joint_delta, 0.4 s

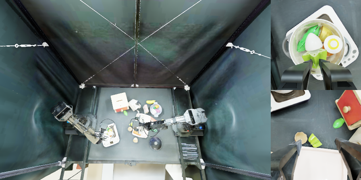R joints 8 2 29 -49 23 50, -6 4 143, 20 68 -71, 98 -9 18, 62. L joints -38 -13 41 14 67 -121, -111 259 109, 23 -6 -97, -24 -97 0, 12. Camera -206 11 1261, 43 -1 -90, 1 -100 2

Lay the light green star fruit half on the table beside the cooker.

L487470443492571515495
